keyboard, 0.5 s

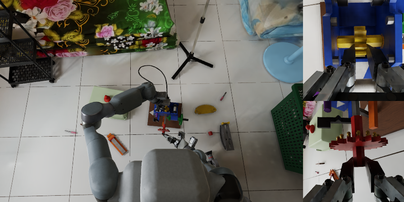R 88 1373 229, -63 55 55, 63 78 -6, 17. L 97 1351 407, 39 92 -7, -13 -2 -99, 16. Camera 1515, 0 95 32, 100 0 0

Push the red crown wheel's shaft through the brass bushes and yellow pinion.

R> d1 f1 w17 x14 L> d1 x16
